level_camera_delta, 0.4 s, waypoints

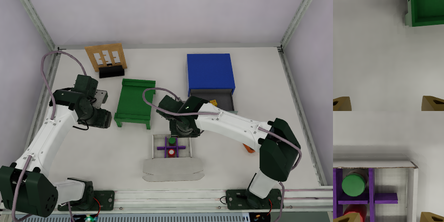R 54 837 390, 1 97 25, 100 -1 2, 38. L -253 801 416, 5 97 26, 99 0 -17, 47. Camera 954, -1 87 50, 100 1 0

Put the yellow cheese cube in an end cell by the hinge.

R600482617506480501499 L500500500500500500501
